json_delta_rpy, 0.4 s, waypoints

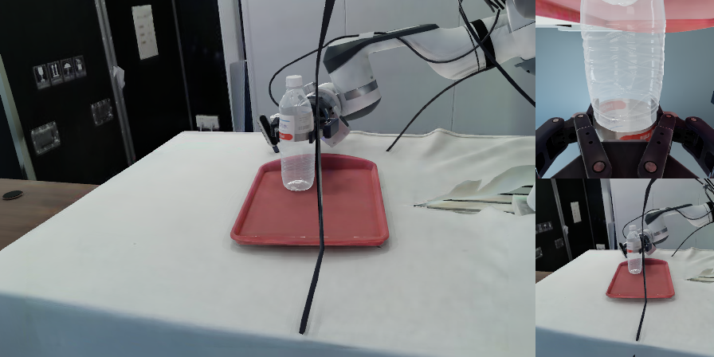R 475 -82 115, 2 100 0, -100 2 0, 63. Camera 244 767 391, 30 -87 -38, -95 -30 -8

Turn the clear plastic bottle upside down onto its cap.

{"arm": {"position": {"x": -0.6, "y": 1.9, "z": 36.0}, "rotation": {"roll": -0.2, "pitch": -14.4, "yaw": 0.1}, "grip": 0.40}}
